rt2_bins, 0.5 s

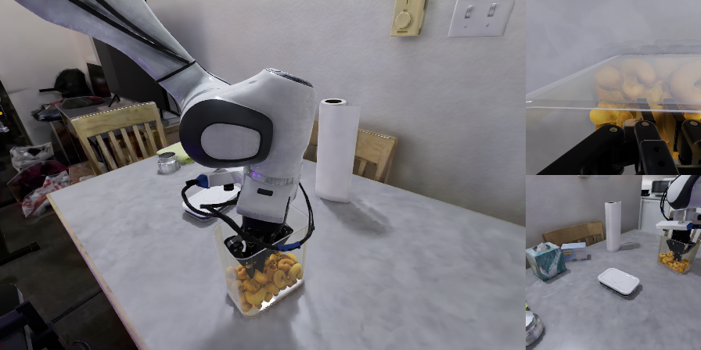R 519 -163 54, -15 12 -98, 96 -23 -18, 15. Camera 289 -425 440, 63 61 -48, 68 -73 -5

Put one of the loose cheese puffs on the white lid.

0 128 128 130 128 128 128 212
